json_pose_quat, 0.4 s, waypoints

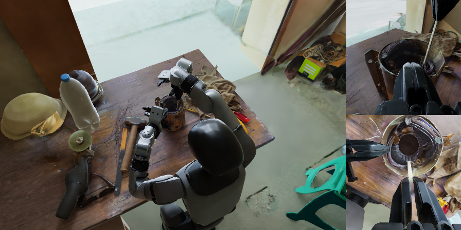R 345 -68 208, 6 8 -99, 63 -78 -2, 5. L 344 -11 152, 62 -76 -18, -78 -63 -2, 0. Camera -216 217 973, 52 -24 -82, -42 -91 0
{"right": {"position": [0.345, -0.068, 0.208], "rotation": [0.027, -0.942, -0.332, -0.044], "gripper": 0.005}, "left": {"position": [0.344, -0.011, 0.152], "rotation": [0.271, 0.689, -0.336, 0.582], "gripper": 0.000}}

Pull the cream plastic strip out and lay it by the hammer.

{"right": {"position": [0.344, -0.073, 0.231], "rotation": [0.038, -0.933, -0.346, -0.087], "gripper": 0.000}, "left": {"position": [0.341, -0.010, 0.138], "rotation": [0.272, 0.703, -0.336, 0.565]}}
